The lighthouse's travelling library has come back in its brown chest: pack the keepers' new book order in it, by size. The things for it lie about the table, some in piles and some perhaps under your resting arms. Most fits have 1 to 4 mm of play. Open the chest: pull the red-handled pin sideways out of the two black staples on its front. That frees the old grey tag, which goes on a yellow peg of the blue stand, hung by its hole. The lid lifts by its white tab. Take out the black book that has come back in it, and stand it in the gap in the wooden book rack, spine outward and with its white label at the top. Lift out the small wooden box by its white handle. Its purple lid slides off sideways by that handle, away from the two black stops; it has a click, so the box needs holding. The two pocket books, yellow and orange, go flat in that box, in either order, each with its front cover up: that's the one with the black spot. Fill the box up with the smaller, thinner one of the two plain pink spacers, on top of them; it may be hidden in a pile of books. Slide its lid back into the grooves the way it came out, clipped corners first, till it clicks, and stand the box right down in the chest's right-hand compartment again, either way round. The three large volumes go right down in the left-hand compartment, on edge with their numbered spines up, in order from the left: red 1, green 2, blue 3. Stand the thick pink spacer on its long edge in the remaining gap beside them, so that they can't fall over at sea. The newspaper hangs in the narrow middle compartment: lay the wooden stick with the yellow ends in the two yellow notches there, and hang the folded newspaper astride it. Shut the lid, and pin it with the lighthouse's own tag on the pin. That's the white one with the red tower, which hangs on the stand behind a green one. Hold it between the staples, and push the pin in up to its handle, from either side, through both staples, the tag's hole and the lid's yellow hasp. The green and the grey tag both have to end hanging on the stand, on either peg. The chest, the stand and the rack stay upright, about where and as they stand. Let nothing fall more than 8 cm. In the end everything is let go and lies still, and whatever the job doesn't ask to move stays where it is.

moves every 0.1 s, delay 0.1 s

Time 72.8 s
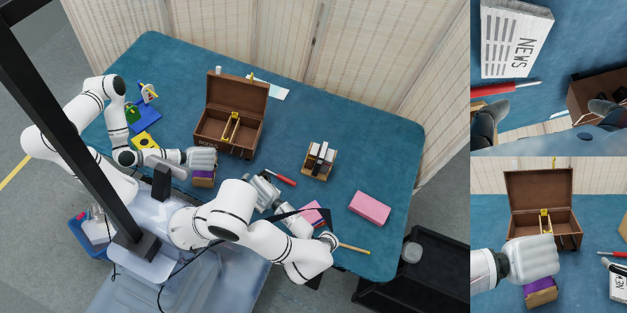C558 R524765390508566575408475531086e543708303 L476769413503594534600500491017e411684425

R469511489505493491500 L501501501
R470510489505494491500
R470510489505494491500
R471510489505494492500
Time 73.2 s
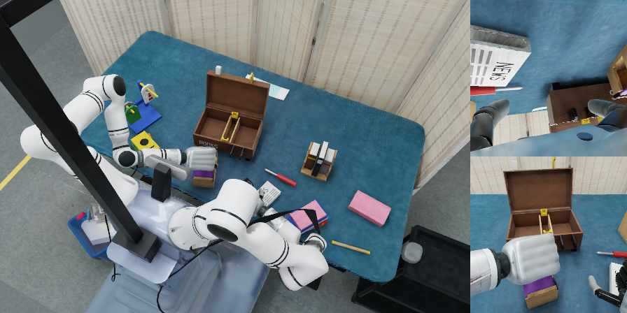C558 R511769386509559581403487520086e540710300 L476769413504594534600500491017e411684424

R482507494503497495500
R485505495502498496500
R486505495503497496500
R485505495503497496500
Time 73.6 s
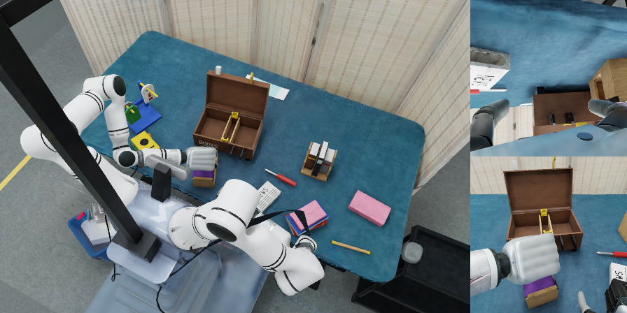C558 R504772383509555583401493515086e538711298 L476770413504594534600499491017e411684424

R488504496502498497500
R490503497502498498500
R492503498501499498500
R493503498501499498500
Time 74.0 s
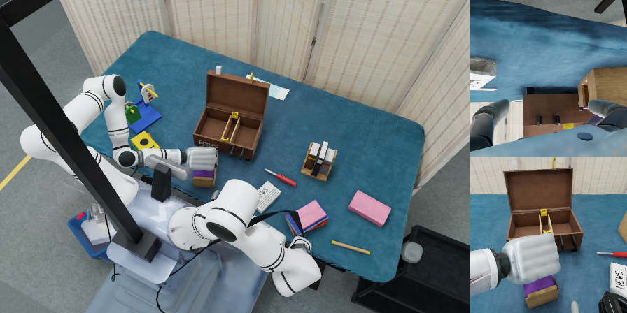C558 R499773382508552585401497511086e536712298 L476770413504594534600499491017e411684424

R494502498502499498500
R493502498501499498500
R494502498501499498500
R497501499
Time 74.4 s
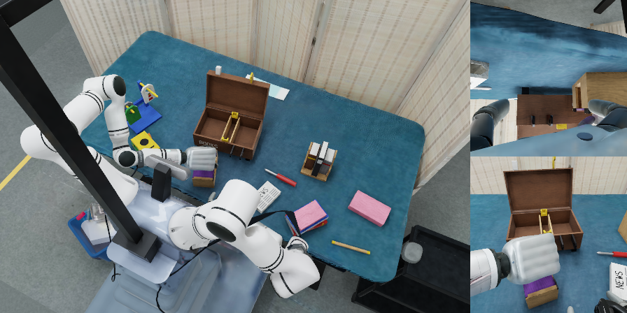C558 R497774381508550586400499509086e536712297 L476770413504594534600499491017e411684424

hold
hold
hold
R493485509500496505506
R486469518500491509506
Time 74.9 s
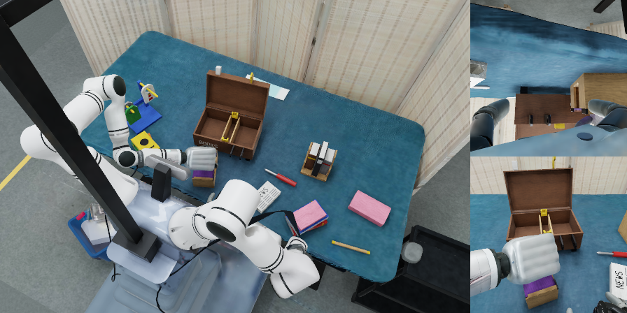C558 R495773381505551586400498507087e536712298 L476770413504594534600499491017e411684424

R477467519502492507507
R472477512502496504505
R473486506500498502500
R472497506500501499506
